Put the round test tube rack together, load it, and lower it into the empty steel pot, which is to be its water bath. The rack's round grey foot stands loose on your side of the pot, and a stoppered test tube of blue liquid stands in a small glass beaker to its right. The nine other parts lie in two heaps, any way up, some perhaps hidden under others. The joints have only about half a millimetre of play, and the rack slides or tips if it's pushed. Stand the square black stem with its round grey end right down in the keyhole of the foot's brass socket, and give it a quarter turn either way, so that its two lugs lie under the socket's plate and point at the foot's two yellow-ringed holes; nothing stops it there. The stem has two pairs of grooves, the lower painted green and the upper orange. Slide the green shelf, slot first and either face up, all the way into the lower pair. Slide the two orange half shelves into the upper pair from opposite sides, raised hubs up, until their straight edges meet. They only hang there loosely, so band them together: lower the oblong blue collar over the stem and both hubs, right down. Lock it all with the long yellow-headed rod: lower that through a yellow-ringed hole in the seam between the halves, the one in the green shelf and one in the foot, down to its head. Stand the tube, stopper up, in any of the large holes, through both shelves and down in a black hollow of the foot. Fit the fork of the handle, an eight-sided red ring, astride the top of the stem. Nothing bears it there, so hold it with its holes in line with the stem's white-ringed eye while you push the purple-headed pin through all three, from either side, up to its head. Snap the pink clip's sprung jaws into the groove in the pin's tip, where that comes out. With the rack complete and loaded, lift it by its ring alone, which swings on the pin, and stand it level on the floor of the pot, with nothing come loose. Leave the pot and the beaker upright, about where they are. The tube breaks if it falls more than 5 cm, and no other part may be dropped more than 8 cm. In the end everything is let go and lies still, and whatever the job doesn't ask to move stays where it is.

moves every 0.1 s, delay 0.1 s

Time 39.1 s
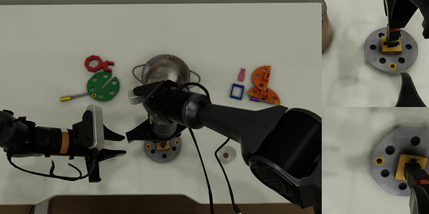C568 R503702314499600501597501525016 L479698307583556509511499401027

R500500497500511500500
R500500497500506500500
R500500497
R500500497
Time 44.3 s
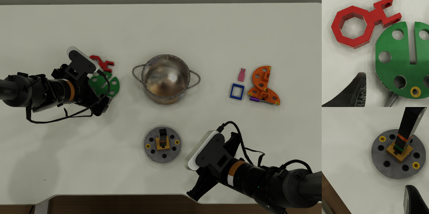C568 R519692300445571545563500577026 L457712348534583544579500438098

L508517510
L509515511
L508511509
L506508508
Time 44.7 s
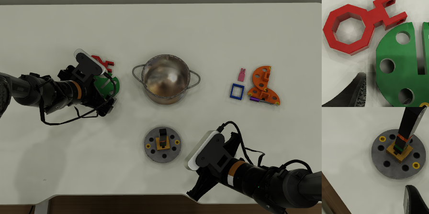C568 R519692300445571545563500577026 L459718351532583545579503438098

L504503505
L503500504
L503499502501500499495
L503499502501500499495
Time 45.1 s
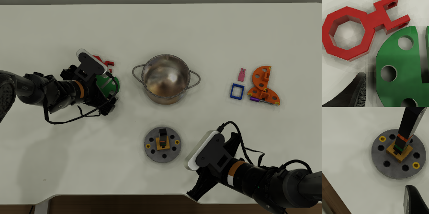C568 R519692300445571545563500577026 L460719352532583545579503438097

L502500501501500499490
L501500501501500499490
L501500501501500499490
L501500500501500499490
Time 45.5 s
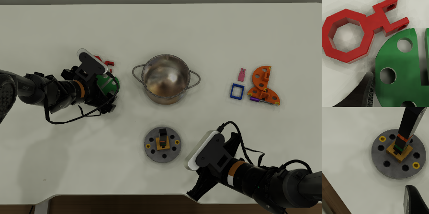C568 R519692300445571545563500577026 L460719352533583545579503438084

L501500500500500499490
L500500500500500500495
L500500499500500500495
L499497499500500500495
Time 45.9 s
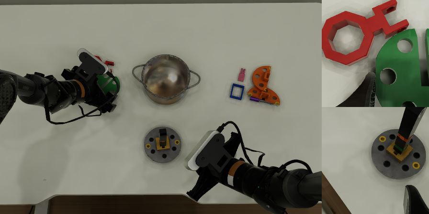C568 R519692300445571545563500577026 L460719352533582546579503438082

L500495499500500500505
L499489499
L499483499
L499479498
L498478498
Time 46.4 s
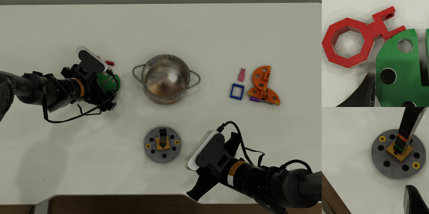C568 R519692300445571545563500577026 L461716353534582546579502438082

L497480497
L497482497
L497489497
L497494498
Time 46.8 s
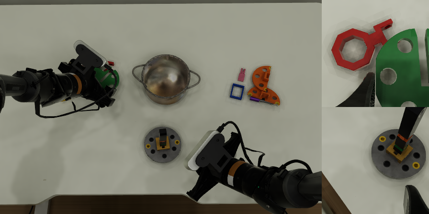C568 R519692300445571545563500577026 L461710353535582546578502438082

L497498498
L497498498
L497498499
L497498499
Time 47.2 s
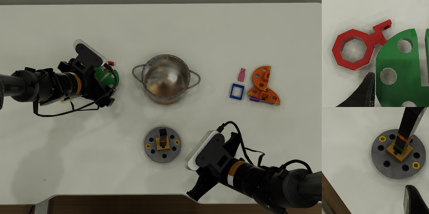C568 R519692300445571545563500577026 L461710353535582546578502438082

L498498499
hold
hold
hold
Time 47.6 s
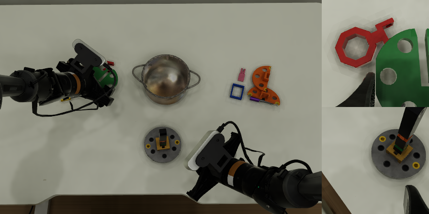C568 R519692300445571545563500577026 L460709352533582546579503438082

hold
L506500494501505499500
L512499487503511498500
L523499475505521496500
L531497466508529494500
